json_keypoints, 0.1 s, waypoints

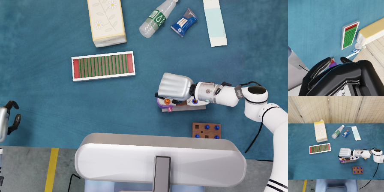R 387 -80 128, -46 12 -88, 26 96 0, 27, tips -22 102 113, -42 124 138, -43 79 92, -54 79 74, -68 84 61. L 320 420 187, 42 -61 -67, 88 9 47, 17, tips 28 98 114, 53 115 133, 49 78 87, 63 78 74, 72 83 55. Camera 209 1 1117, 19 1 -98, 3 -100 0
{"right": {"points": [442.5, -94.7, 233.9, 381.3, -102.4, 128.4, 393.6, -57.1, 128.3], "thumb": [-22.4, 101.9, 113.2], "index": [-41.6, 123.7, 137.7], "middle": [-42.7, 79.3, 92.4], "ring": [-54.3, 78.9, 74.2], "little": [-68.4, 84.2, 61.4]}, "left": {"points": [269.4, 492.5, 267.3, 336.3, 421.3, 195.2, 304.2, 417.9, 178.1], "thumb": [28.4, 97.7, 114.0], "index": [52.9, 114.7, 133.1], "middle": [49.4, 78.0, 86.6], "ring": [63.3, 78.2, 73.9], "little": [72.2, 83.5, 54.6]}}

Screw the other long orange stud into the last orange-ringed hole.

{"right": {"points": [438.1, -81.1, 222.0, 378.9, -102.5, 116.4, 383.8, -49.4, 116.3], "index": [-41.6, 122.5, 137.4], "ring": [-54.2, 78.9, 74.1]}, "left": {"points": [270.4, 492.3, 268.4, 336.6, 420.7, 195.9, 303.1, 417.7, 178.2], "thumb": [28.1, 98.0, 113.5], "index": [52.7, 113.5, 132.6], "ring": [63.2, 78.2, 73.8]}}
